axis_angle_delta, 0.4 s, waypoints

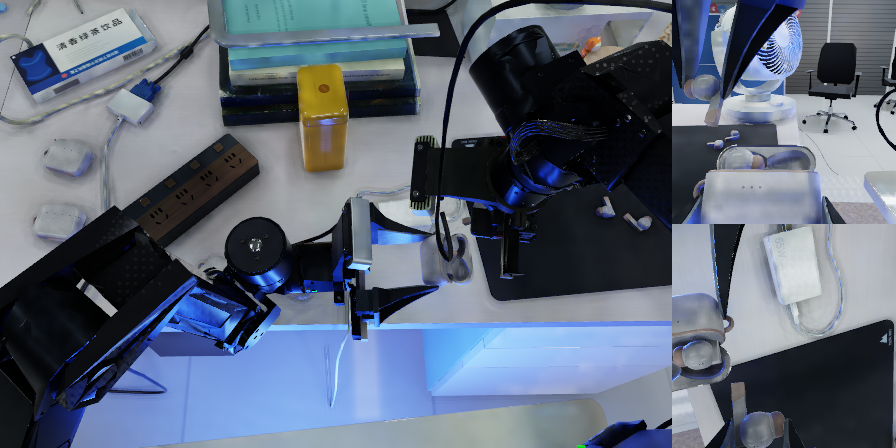R 276 -203 167, 22 3 -98, 96 -20 21, 24. L 244 -143 106, -9 -99 11, -100 9 2, 59. Camera 21 -2 688, 43 -7 -90, -11 -99 3

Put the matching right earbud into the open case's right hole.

right position: -1.6 0.6 -0.7; rotation: -0.45 0.25 0.86 7.1; gripper: 1.7
left position: 0.0 0.0 -0.1; rotation: -0.90 0.39 0.18 0.2; gripper: 1.9
